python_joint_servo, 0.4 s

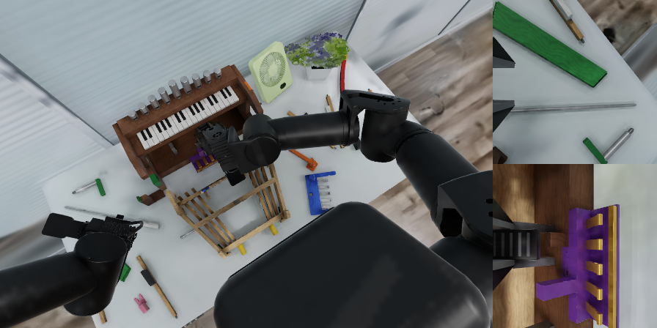R joints -49 -28 75 -95 87 -16 68, 523 -46 112, 70 0 -71, 0 100 0, 31. L joints -114 36 -160 -129 -174 -46 34, 382 306 99, 25 27 -93, 73 -68 0, 34. Camera 163 28 848, 26 -16 -95, -52 -85 0
right.servo_j([-0.851, -0.491, 1.306, -1.656, 1.511, -0.271, 1.184])
right.gripper.move(0.031)
left.servo_j([-1.994, 0.636, -2.789, -2.245, -3.043, -0.794, 0.586])
left.gripper.move(0.034)

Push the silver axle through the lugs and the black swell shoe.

right.servo_j([-0.851, -0.486, 1.308, -1.641, 1.515, -0.269, 1.174])
right.gripper.move(0.000)
